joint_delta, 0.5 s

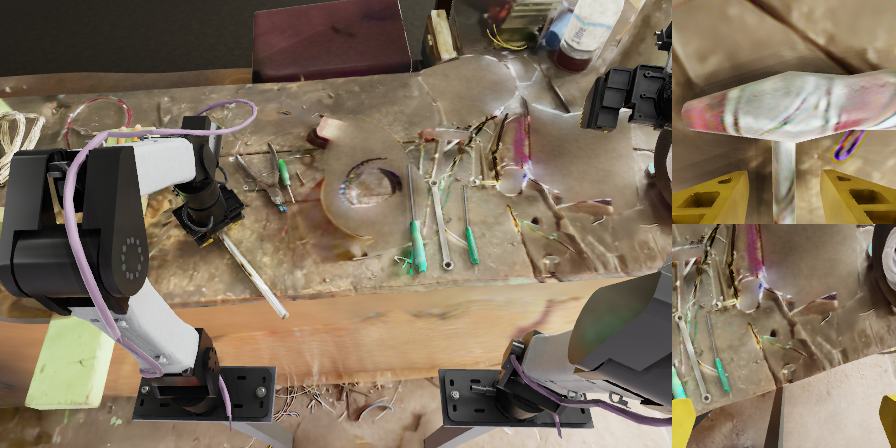R joints -27 78 96 -83 -5 -11, 257 -342 300, 43 -11 -90, -25 -97 0, 94. L joints 2 94 50 -39 -5 -38, 281 252 18, 11 9 -99, 64 -77 0, 36. Camera -120 -2 710, 51 5 -86, 2 -100 -4

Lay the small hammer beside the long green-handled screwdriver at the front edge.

R500500500500500500501 L498501513480500498464
